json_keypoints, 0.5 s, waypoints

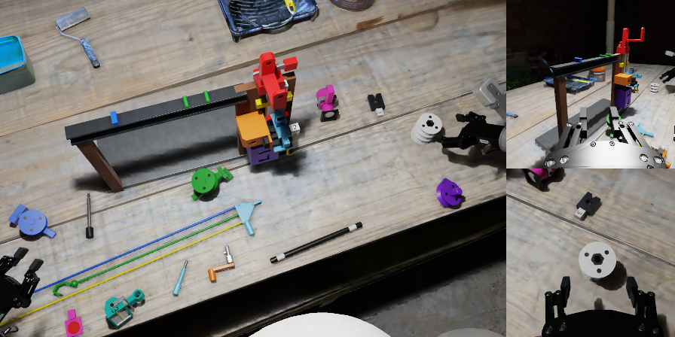R 455 -561 102, 65 29 -70, 43 -90 3, 69. L 390 342 286, 60 -78 17, -79 -61 0, 27. Camera 119 34 1067, 37 -12 -92, -31 -95 0
{"right": {"points": [376.1, -595.9, 185.6, 435.5, -521.0, 100.6, 473.6, -601.0, 103.0]}, "left": {"points": [318.0, 435.4, 265.3, 371.2, 327.2, 285.7, 408.6, 355.8, 285.5]}}

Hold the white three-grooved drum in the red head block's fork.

{"right": {"points": [383.6, -603.4, 176.5, 437.6, -524.2, 91.6, 479.7, -603.1, 91.9]}, "left": {"points": [318.0, 435.4, 265.1, 371.3, 327.3, 285.6, 408.5, 355.7, 285.5]}}
